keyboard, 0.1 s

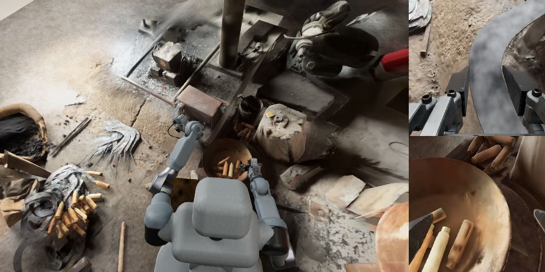R 309 1421 632, -3 60 80, 100 -2 6, 101. L -170 1297 833, -41 72 56, 71 -13 69, 36. Camera 1639, 1 87 50, 100 -1 0

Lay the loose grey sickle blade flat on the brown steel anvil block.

L> d13 r9 w20 i1 e3 x36
